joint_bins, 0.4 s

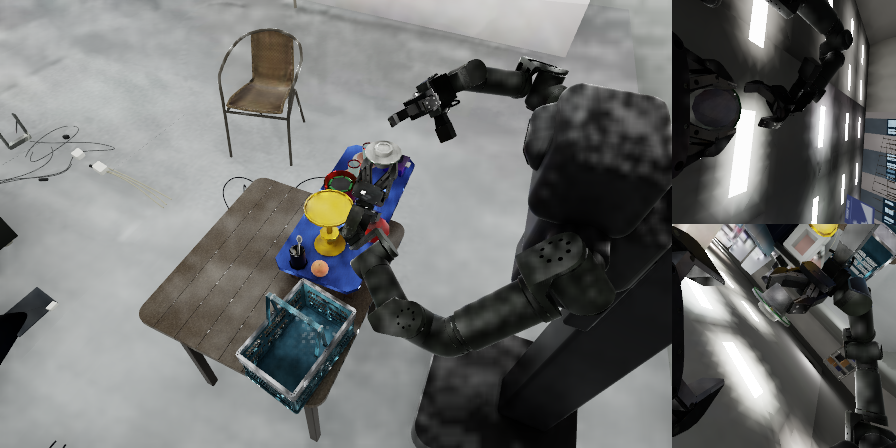R joints -35 -73 27 -115 57 -33 -29, 421 -140 585, 23 97 12, -74 9 67, 107. L joints -45 24 -72 -79 -94 35 60, 443 -66 495, -9 -76 65, 99 -12 0, 52. Camera 228 750 1192, 26 -60 -75, -92 -39 0

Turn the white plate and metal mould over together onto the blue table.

156 140 128 128 196 185 85 254 128 128 128 128 128 128 128 25
